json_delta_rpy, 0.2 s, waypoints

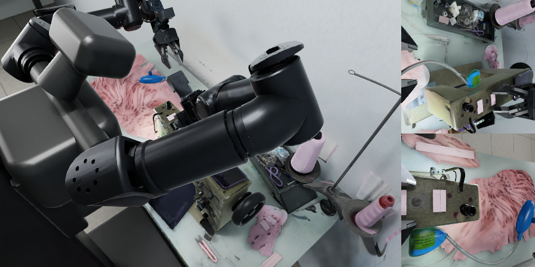R 285 13 285, 3 57 -82, 100 -4 0, 45. L 423 241 315, -14 -73 -67, -98 18 0, 37. Camera -43 -500 1012, 38 48 -79, 78 -62 0

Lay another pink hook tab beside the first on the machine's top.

{"right": {"position": {"x": -0.2, "y": -0.1, "z": -0.2}, "rotation": {"roll": 0.0, "pitch": 0.1, "yaw": 0.0}, "grip": 0.43}, "left": {"position": {"x": -0.1, "y": -0.3, "z": -0.2}, "grip": 0.36}}
